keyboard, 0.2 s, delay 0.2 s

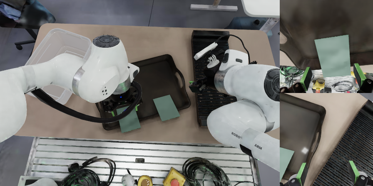R 241 641 318, -16 86 49, 81 -17 56, 88. L -59 705 193, 8 96 -28, 97 -1 25, 88. Camera 906, 0 93 36, 100 0 0

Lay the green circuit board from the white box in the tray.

L> w1
